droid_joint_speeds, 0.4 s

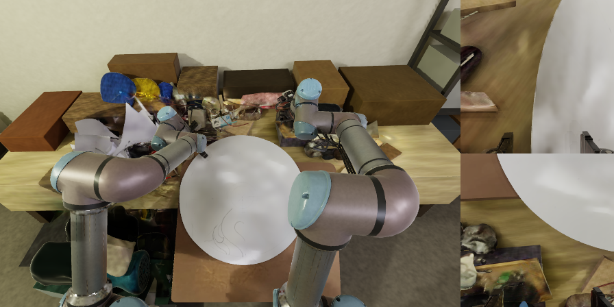R joints 82 -74 88 -134 -87 -1, 733 -263 621, 51 -3 -86, 9 100 2, 88. L joints 77 -54 82 -130 -112 -139, 734 168 436, 11 -39 -91, -84 -53 13, 69. Camera -117 -4 1304, 70 2 -72, 0 -100 -3

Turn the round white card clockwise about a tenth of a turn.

[0.35, 0.48, -0.21, -0.38, -0.15, 0.37, 0.00, 0.00, 0.00, 0.00, 0.00, 0.00, 0.00, 0.21]
